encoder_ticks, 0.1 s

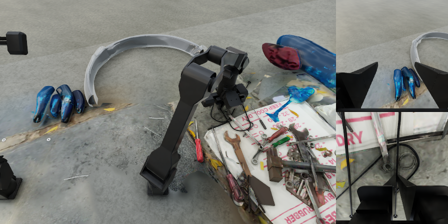R joints -38 125 92 -58 0 126, 316 -483 0, -2 1 -100, -27 96 1, 2. L joints 0 71 74 -45 0 1, 353 229 268, 74 0 -67, -1 -100 -1, 86. Camera -243 -249 674, 62 -3 -78, -3 -100 1
1611,3474,3093,1391,2054,3476,2,2046,2858,2888,1535,2046,2057,86

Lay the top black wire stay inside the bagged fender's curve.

1610,3472,3101,1380,2052,3475,0,2046,2858,2888,1535,2046,2057,86
